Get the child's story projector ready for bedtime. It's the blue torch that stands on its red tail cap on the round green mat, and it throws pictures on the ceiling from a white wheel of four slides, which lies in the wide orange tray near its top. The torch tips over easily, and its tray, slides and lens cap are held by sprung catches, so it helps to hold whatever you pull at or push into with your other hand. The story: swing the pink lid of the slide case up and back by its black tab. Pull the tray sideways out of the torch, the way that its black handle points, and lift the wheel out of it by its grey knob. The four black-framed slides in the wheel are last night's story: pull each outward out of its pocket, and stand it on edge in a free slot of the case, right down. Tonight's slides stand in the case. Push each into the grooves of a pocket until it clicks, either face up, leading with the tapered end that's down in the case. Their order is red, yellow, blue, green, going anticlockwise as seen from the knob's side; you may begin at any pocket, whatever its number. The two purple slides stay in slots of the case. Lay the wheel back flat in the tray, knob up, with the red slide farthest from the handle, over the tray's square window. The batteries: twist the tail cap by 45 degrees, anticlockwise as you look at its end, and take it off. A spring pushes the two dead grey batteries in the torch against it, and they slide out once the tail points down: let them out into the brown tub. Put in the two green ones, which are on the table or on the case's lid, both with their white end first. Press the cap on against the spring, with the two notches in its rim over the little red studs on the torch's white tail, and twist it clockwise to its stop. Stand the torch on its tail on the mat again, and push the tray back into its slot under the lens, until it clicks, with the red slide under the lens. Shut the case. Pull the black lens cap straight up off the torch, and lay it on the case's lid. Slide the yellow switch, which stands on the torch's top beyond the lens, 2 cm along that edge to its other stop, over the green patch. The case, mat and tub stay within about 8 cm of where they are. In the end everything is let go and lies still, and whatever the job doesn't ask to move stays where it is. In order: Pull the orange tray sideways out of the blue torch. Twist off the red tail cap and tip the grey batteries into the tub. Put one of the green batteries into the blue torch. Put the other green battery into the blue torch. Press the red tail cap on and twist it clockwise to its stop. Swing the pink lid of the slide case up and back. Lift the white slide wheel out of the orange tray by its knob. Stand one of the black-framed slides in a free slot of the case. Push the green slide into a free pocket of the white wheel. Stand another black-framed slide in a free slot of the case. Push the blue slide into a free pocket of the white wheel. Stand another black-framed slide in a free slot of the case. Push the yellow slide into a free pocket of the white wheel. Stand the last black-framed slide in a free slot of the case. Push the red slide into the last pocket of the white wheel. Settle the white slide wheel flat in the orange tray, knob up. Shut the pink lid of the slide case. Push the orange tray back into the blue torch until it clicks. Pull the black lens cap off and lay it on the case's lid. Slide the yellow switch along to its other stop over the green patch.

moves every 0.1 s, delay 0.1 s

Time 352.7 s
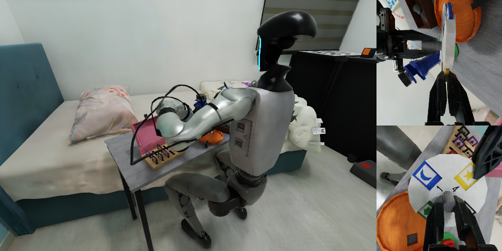C529 R517591417439563452421449534015e589573442 L508585414544559568439575474004e490557341

L503500501
L503499501
L503500501
L503500500
L503499501
L503499501
L503499500
L503499500
L503499501
L503500501
L503500500
L503500500
L503499501501501499518
L503499500501501499518
R502502501 L503500500501501500512
R503506506501502497490
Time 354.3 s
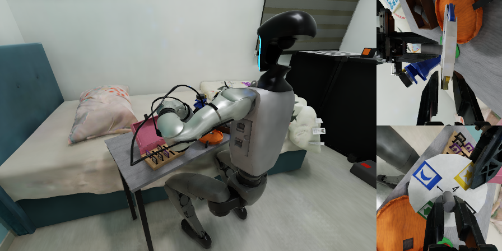C529 R517589415438560450422446532015e589573442 L508585414545558568439576475020e491557341

R503505506501502497490
R502504506501502497490
R502504506501502497490
R502504506501502497490
R502505505500502498490
